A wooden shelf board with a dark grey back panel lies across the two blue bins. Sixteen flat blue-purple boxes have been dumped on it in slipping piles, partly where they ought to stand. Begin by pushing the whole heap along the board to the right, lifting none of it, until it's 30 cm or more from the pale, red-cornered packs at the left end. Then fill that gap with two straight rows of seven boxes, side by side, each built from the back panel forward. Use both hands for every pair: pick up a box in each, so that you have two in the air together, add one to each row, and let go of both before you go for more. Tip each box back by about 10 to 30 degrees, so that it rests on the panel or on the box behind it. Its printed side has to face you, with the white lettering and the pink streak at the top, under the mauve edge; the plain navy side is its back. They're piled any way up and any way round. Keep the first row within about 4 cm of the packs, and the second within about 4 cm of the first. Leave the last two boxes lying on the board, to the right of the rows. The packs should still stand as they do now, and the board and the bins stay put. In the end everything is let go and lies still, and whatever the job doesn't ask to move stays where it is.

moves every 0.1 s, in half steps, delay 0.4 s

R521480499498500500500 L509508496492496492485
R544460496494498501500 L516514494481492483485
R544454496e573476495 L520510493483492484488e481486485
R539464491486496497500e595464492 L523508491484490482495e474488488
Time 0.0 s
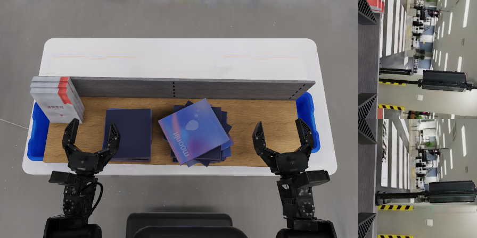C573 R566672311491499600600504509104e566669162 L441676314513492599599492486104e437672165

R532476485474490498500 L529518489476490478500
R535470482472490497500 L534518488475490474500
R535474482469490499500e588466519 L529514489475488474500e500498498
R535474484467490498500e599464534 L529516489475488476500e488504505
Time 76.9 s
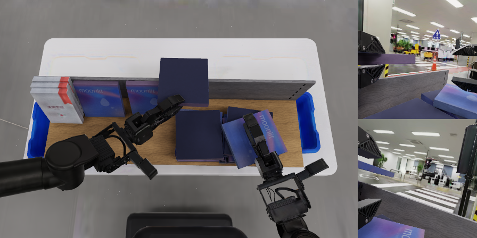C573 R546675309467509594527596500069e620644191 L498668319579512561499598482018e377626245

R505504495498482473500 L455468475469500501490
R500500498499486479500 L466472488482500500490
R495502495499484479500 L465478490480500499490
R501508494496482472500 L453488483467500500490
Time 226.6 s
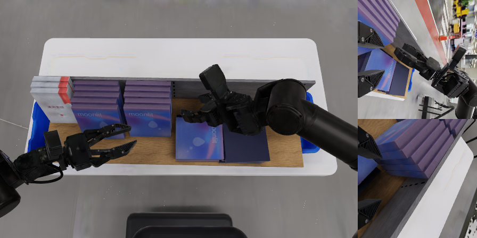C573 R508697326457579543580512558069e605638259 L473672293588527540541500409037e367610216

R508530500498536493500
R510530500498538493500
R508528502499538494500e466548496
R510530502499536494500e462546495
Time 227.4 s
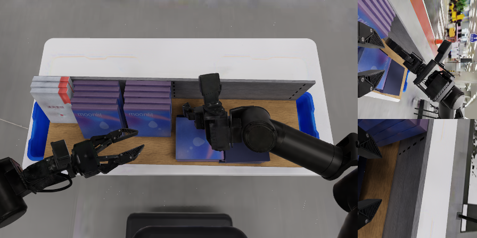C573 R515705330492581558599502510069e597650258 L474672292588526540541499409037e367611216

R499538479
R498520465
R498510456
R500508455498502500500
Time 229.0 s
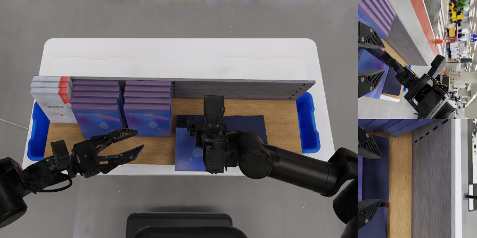C573 R523708318500582557600501499069e602653251 L474672292588526540542499409037e367611216

R578500533e542454481
R558498524
R553502521500500498500
R559504527
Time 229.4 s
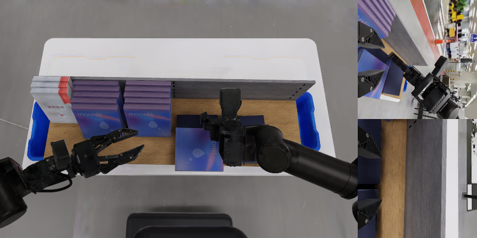C573 R533708322498582557600501501069e609647247 L474672292588526540542499409037e367611216

R573504530500500498500
R552516523
R537530517
R521538499
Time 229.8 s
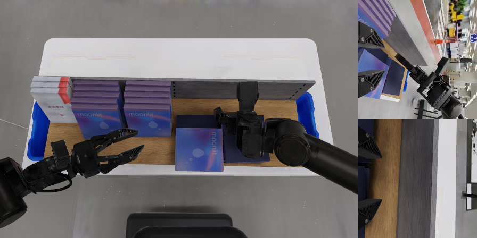C573 R546708328498582557600501503069e615641244 L474672292588526540542499409037e367611216

R512538482
R507524469498502500500
R508512459498504500500
R511506455500506500500
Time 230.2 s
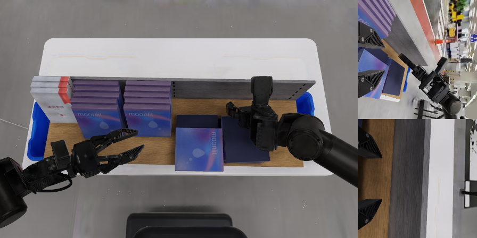C573 R552712331498581558600500503069e617639242 L474672292588526540542499409037e367611216

R509506453
R508510448496504499500
R508510450496504499500
R503512464
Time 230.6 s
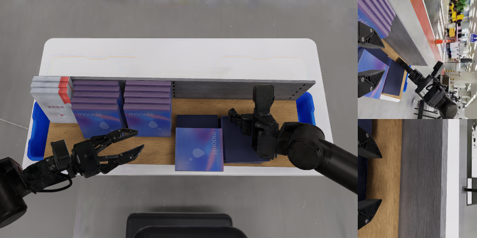C573 R554714325500581559600501500069e619638238 L474672292588526540542499409037e367611216

R502500482
R502490492
R501482496
R501480502e501502496
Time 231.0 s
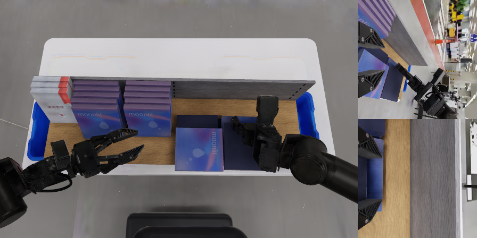C573 R555714318501581559600501497069e621637234 L474672292588526540542499409037e367611216

R501482504e501504496
R500486502
R498486501
R500484502
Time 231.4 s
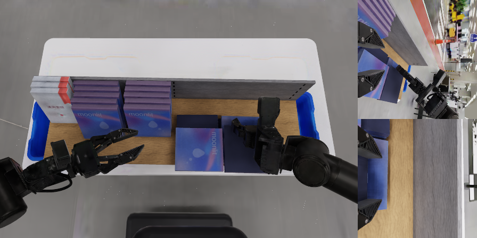C573 R555711317501582558600500498069e622636233 L474672292588526540542499409037e367611216

R501488504
R501496502
hold
hold
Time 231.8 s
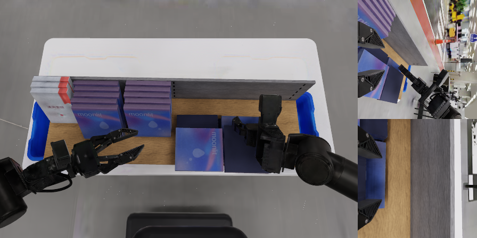C573 R555708317501582558600501498069e622636233 L474672292588526540542499409037e367611216

hold
R525486491504490501468 L518514484511500507500
R549472483510478502468 L539526466522500511500
R559470483510480500475 L545522459519502509500
R558478479508480500491 L544524461520500509500
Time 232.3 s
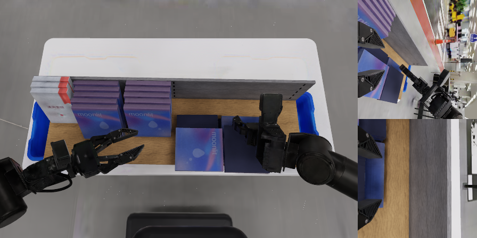C573 R555708317501582558600501498069e624633231 L474672292588526540542499409037e367611216

R561480478510476500500 L549528458526500512500
R558486481508482500500 L542522461517502508500
R557496477506482499500 L541522465519500509500
R560500473508476502500 L548530462526498512500
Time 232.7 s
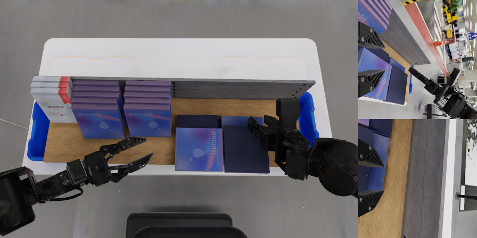C573 R565701314487576563599503517039e629619220 L482678285585526546541522411037e367616218

R559504477506482499500 L546522464519500509500
R563514476506482499500 L544522469519500509500
R564516474510474502500 L550528471526500512500
R563520476504484499500 L542522471517500508500
